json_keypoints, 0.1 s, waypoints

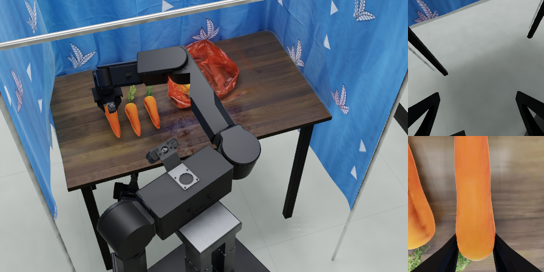R 675 -91 39, 1 1 -100, 39 92 1, 40. L 494 -43 -226, 64 -55 -53, -71 -69 -13, 99. Base. Camera -552 496 1400, 50 -42 -76, -65 -76 0
{"right": {"points": [673.9, -92.1, 159.5, 663.3, -118.1, 39.0, 686.3, -63.0, 39.9]}, "left": {"points": [416.9, 23.3, -162.1, 451.8, -84.5, -233.4, 536.0, -1.9, -218.0]}, "base": [0.0, 0.0, 0.000]}

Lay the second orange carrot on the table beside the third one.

{"right": {"points": [672.7, -86.2, 152.7, 669.2, -94.9, 32.6, 676.6, -76.4, 32.7]}, "left": {"points": [416.7, 22.7, -161.9, 452.5, -84.9, -233.0, 535.9, -1.5, -218.0]}}
